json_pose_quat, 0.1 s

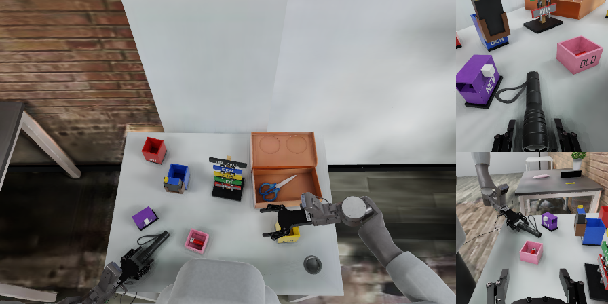R 290 -131 191, -9 96 -26, 99 7 -9, 70. L 212 266 18, 71 -59 -38, -66 -75 -7, 52. Camera 15 -21 1214, 45 1 -89, 2 -100 0
{"right": {"position": [0.290, -0.131, 0.191], "rotation": [0.466, -0.562, -0.563, -0.388], "gripper": 0.070}, "left": {"position": [0.212, 0.266, 0.018], "rotation": [0.168, 0.769, -0.312, 0.533], "gripper": 0.052}}

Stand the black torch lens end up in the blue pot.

{"right": {"position": [0.290, -0.131, 0.190], "rotation": [0.465, -0.562, -0.563, -0.389]}, "left": {"position": [0.213, 0.266, 0.018], "rotation": [0.168, 0.768, -0.313, 0.533], "gripper": 0.012}}
